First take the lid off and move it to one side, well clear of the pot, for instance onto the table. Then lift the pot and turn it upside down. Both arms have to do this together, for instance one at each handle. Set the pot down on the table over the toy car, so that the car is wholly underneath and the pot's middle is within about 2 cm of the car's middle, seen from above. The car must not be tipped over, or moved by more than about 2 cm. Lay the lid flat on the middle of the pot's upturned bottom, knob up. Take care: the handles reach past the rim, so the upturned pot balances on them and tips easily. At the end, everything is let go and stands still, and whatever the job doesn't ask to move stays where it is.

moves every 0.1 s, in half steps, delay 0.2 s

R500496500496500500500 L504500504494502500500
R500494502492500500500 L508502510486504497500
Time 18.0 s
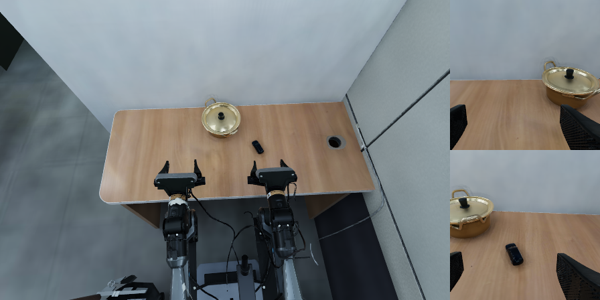C562 R534700344497532595600499503091 L458692338497522597600501503092

R500486506484500499500 L519498529470512497500
R500478508478502499500 L530490546460516494500
R500474510476502501500 L545488570450522494500
R500476510474500499500 L552490587446524495500
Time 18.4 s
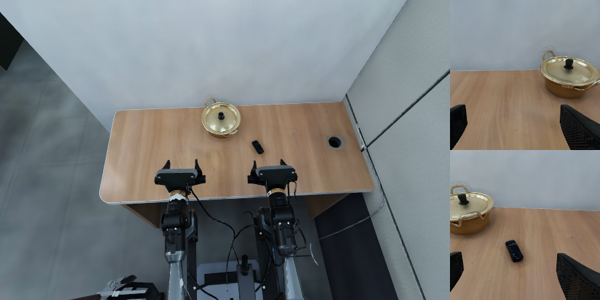C562 R534699344497538593600498503091 L459694340500535594600501500092

R500484508480502499500 L563496609442524499500
R500488506484502497500 L566504621440522503500
R502496504494502498500 L572508632444520507500
R502498502 L574512634447520509500
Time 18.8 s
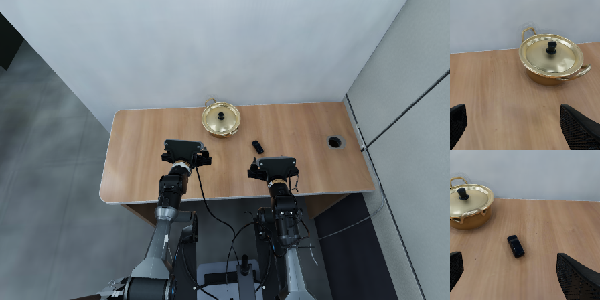C562 R534696345497549587600500504091 L467693355512562577599497487092

R500504498510500498500 L575514636455516510500
R500512494518500499500 L574516634459514512500
R500516494526500499500 L566514617469510511500
R500514494530498499500 L557512601475508511500
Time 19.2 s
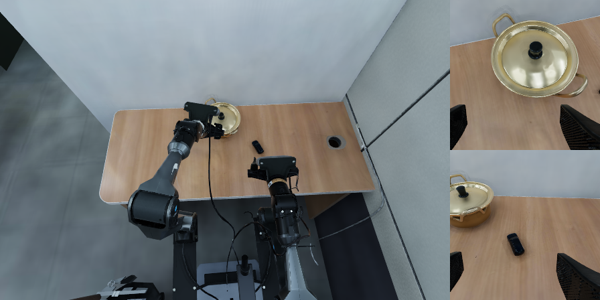C562 R534697345497549587600500503091 L479696378515583553597497477092

R502508498528500497500 L543510570484504507500
R502504500524500499500 L530506547490502506500
R502498502516500499500 L517502523494502502500
R500492502510500498500 L510498508
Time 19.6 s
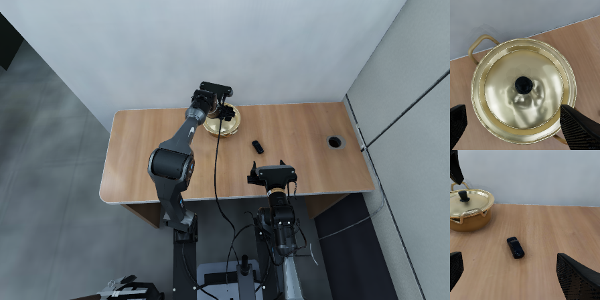C562 R534700344497538593600499504091 L487698395513590542596499473092

R500490504506500498500 L508496502
R500490504 L506496500
R500492504 L506498500
R502492502 L506498500
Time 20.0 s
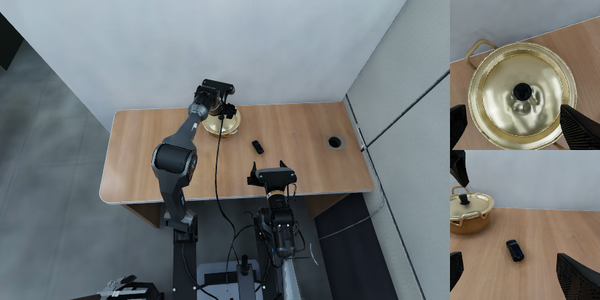C562 R534701344497534594600499504091 L488699397512591540596500472092

R502492502 L506496500
R502494502 L506498500
R502494502 L506498500
R502494502 L506496500
R502494502 L506496500
R502494502 L506498500
R502494502 L506496500
R502494502 L506498500
R502494502 L506496500
R502494502 L506496500
R502494502 L506496500
R502494502 L506498500
R502496502 L506496500
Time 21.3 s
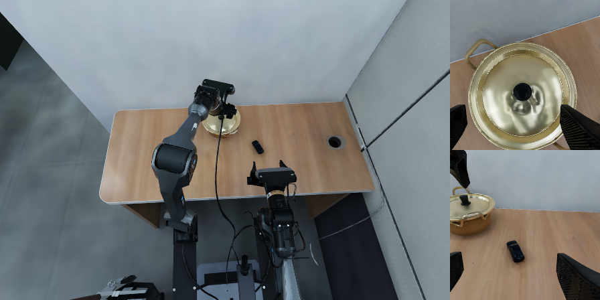C562 R534700344497534594600499504091 L488699397512591540596500472092

R502496502 L506498500
L506498500
L506498500
L506498500
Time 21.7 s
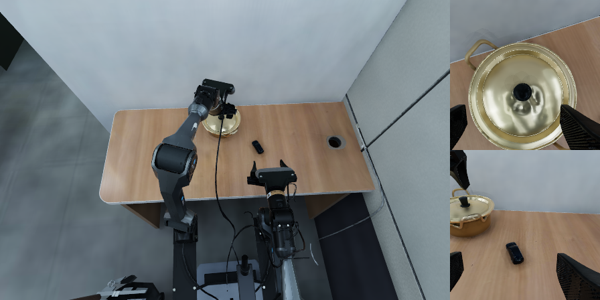C562 R534700344497533594600499503091 L488699397512591540596500472092

L504498500
L506498498
L504498498
L504498500
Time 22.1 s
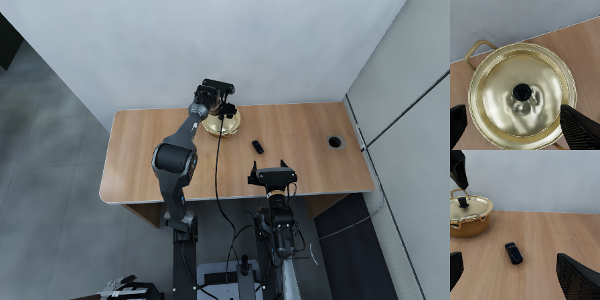C562 R534700344498533594600499503091 L488699397512591540596500472092

hold
hold
hold
hold
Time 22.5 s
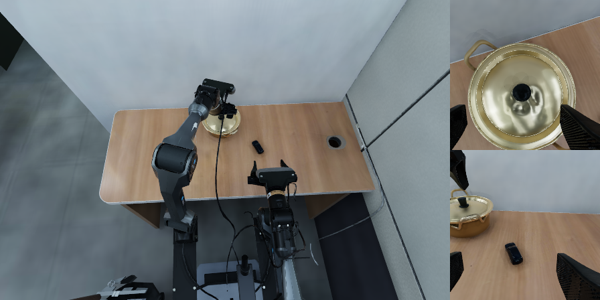C562 R534700344498533594600499503091 L488699397512591540596500472092

hold
hold
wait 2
L502504498500500500486
L504508498500500500486
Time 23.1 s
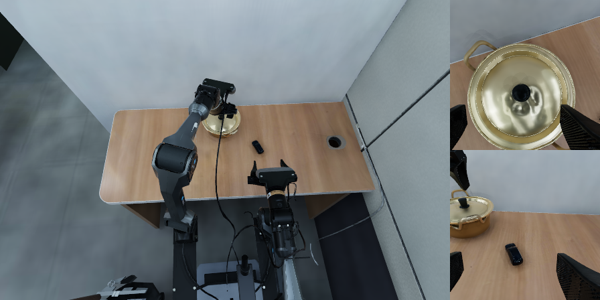C562 R534699344497532595600498503091 L488698397512591540596500472092

L508518500500500500479
L508526502500498500486
L508538508500498500483
L505544514502498500490
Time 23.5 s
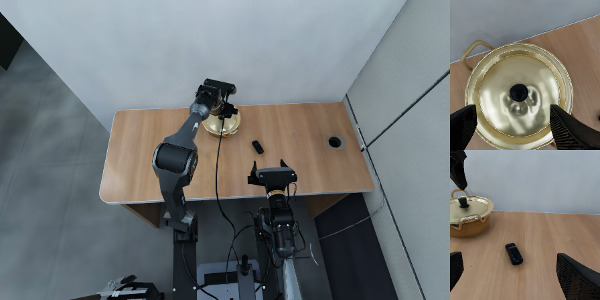C562 R534700344497532595600498503091 L489699397512591539596499471069

L505548520502498500495
L505550522
L505548522
L503546522
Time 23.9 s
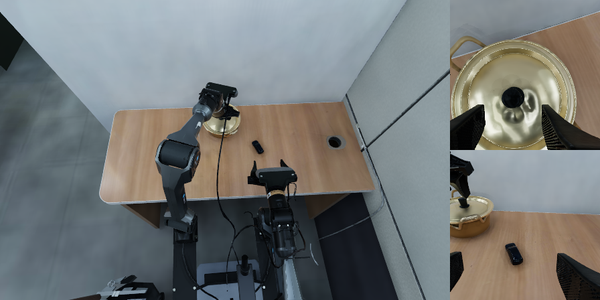C562 R534700344497533595600498503091 L491705398512591539596499472056

L501536518
L501528514
L498516508
L498510506
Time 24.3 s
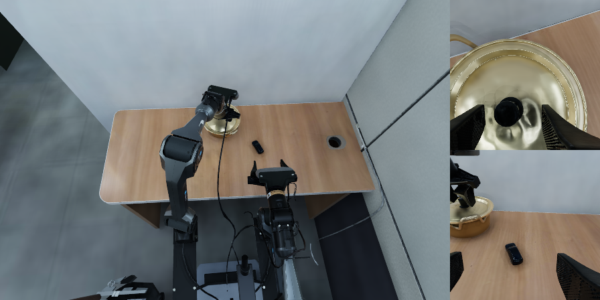C562 R534700344497533595600498503091 L492712401512592538596499472056

L496506504
L496504502
L496504502
L496504502
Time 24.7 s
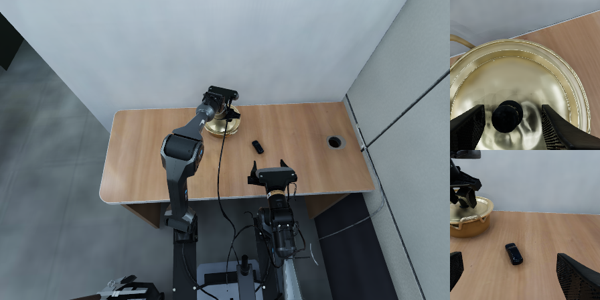C562 R534700344497533595600498503091 L492714402512591539596499472056

L496504502
L496504502
L496504502
L496502502
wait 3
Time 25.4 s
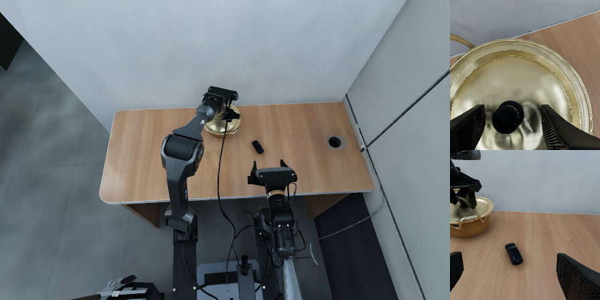C562 R534700344497533595600498503091 L492714402512591539596499472056

L498500500500500500460
L498500500500500500460
L500500500500500500460
L500500500500500500478
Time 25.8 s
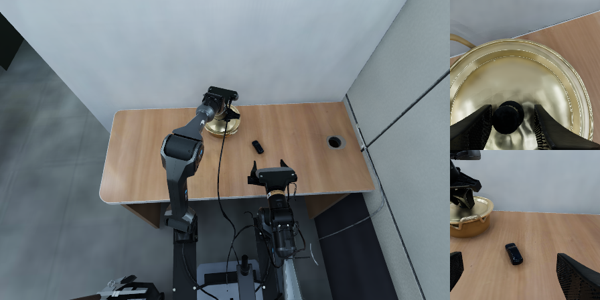C562 R534700344497533595600498503091 L492714402512591539596499472032

L500500500500500500478
L500500500500500500478
R498500502498500502500 L500496502
R496498504496500504500 L500492502
R491492516487500511500 L500478502
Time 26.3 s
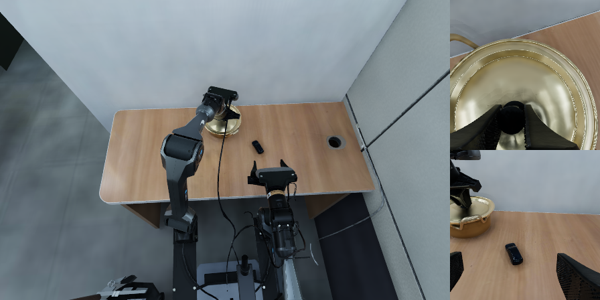C562 R534700344497533594600498503091 L492714402512591539596499472023

R485486523481502519500 L500466502
R474484545476506535486 L489446483
R465490560474510547486 L478428465502498498490
R457498570479514557482 L457428428502496498490
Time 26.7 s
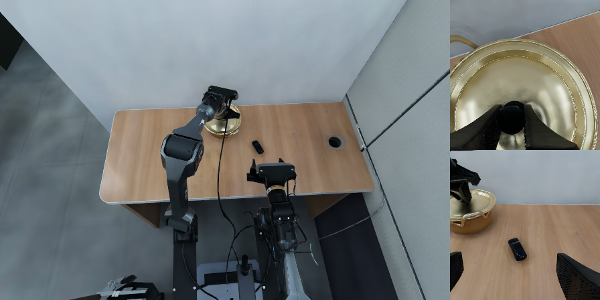C562 R533700347495542591600504503088 L491713402512592539596499472023

R452504572485518563488 L443442399500494498490
R453510566493520566484 L438476377496494500490
R455510562497520564489 L440500369
R459512556499520564485 L446524369498496500490
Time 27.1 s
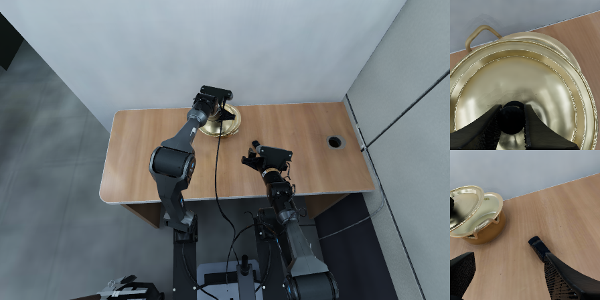C562 R525702357487552585594534494065 L485702391511591541597500475023

R462516550499518562490 L452536376
R460518542499514564486 L457550388504496498490
R458522536499512562490 L461562394504494498490
R458522536499514566486 L465576404504490498490
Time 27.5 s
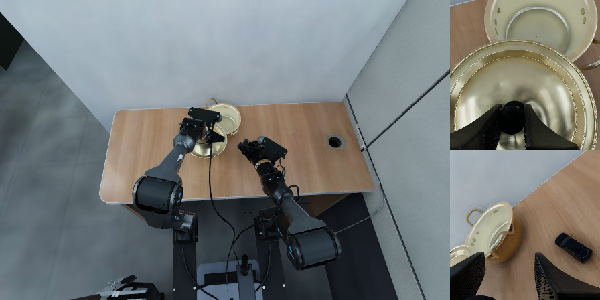C562 R518705366480548586575564482046 L475707368509592538597500478023

R460524536497514570490 L466586412502488498490
R464518532497514566494 L473576439504490498490
R467516526497512562500 L482562463506492498490
R475510519498508546500 L490538490506496498490
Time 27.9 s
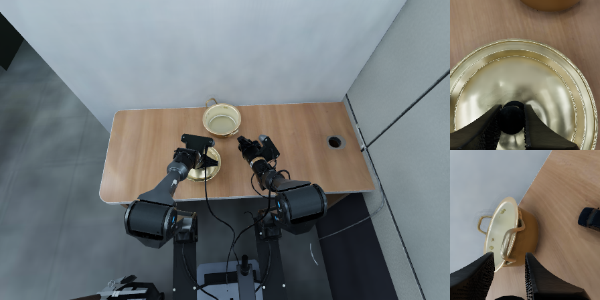C562 R511710373471542586546585474030 L469721350508592537598499482023

R483506513498506534500 L496524504506498500490
R492502508499504520500 L500514508
R494502504499502512500 L500510506
R496500502 L500506504
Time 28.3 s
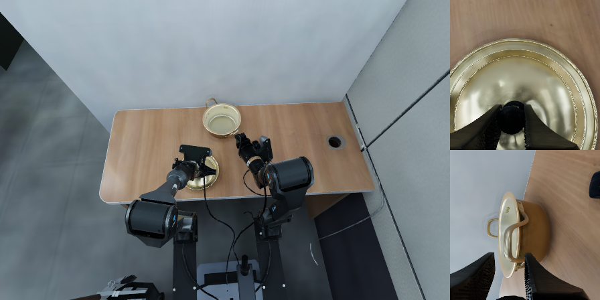C562 R508712376467536587523593471030 L468728347507592540599499485023

hold
hold
hold
hold
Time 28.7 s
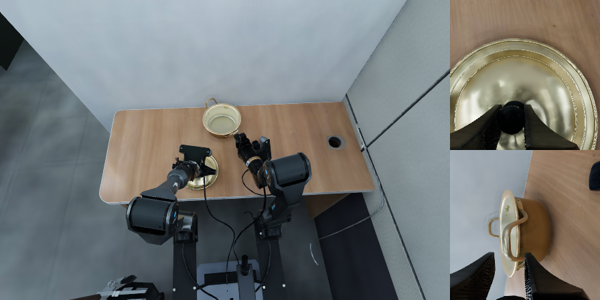C562 R507712376465535587518594470030 L467729347506591541599500485023

hold
hold
hold
R500496504 L500500500500500500522
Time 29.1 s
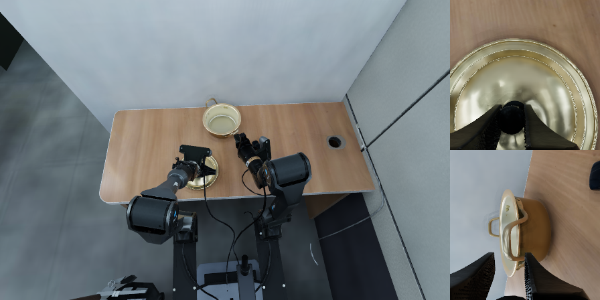C562 R506712376465535587518594470030 L467729348506591540599500485023

R500494506 L500500500500500500522
R497492512 L500500500500500500518
R497494518
R497498522
R495504524
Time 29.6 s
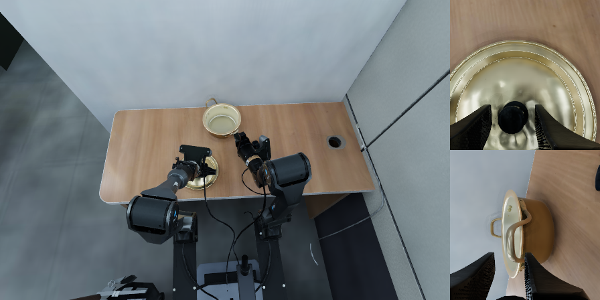C562 R506711377465533588518594471030 L467729348507591541599500485043

R491512526
R491518528
R491518526
R491516526
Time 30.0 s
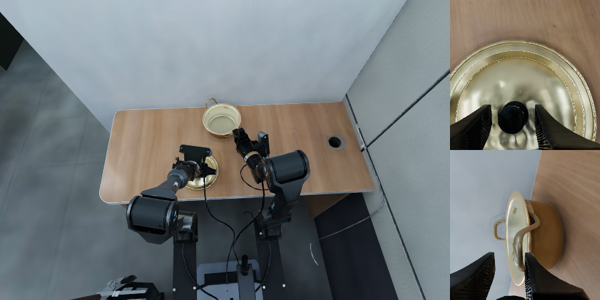C562 R505710382465532588517594472030 L467729348507591541599500485043

R493512520
R495510516
R500508508
R500506504
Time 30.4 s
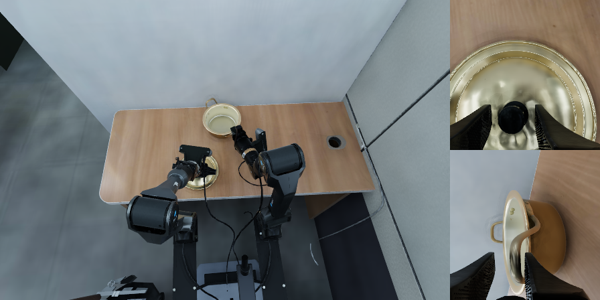C562 R503712385465533588517594471030 L467729348507591541599500485043

R502506502
R502506502
R502506502
R502506502
R502506500
R502506500
R502504500
R502506500
R502506500
R502504500
R502504500
R502506500
R502504500
R502504500
R502506500
R502504500
R502504500
R502506500
R502506500
R502504500
R502504500
R502506500
R502506500
R502508500500500498470 L500484498
R504510502500500498470 L500468498
